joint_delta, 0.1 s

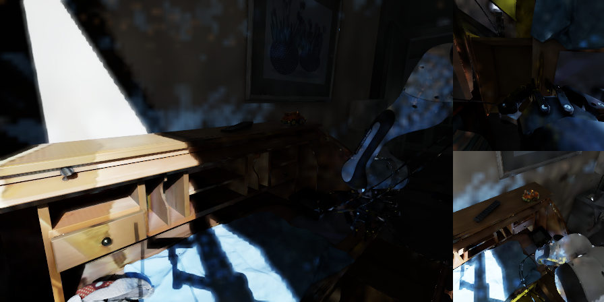R joints 15 16 -36 -145 25 155 46, 410 -188 229, -1 2 -100, 100 2 -1, 34. Camera 170 671 722, 75 -63 -22, -65 -76 -1

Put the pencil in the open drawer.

R475541533517546525470501
